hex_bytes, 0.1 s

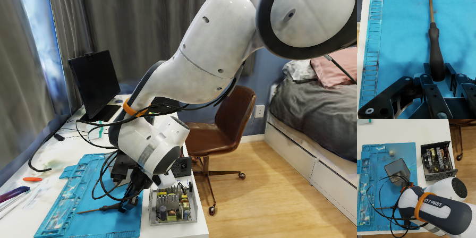R -194 518 491, -56 82 -7, -8 3 100, 20. Camera 535, -1 40 92, 100 2 0

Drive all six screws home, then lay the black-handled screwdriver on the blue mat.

7FA7FD7FB8017EE7FFFF1
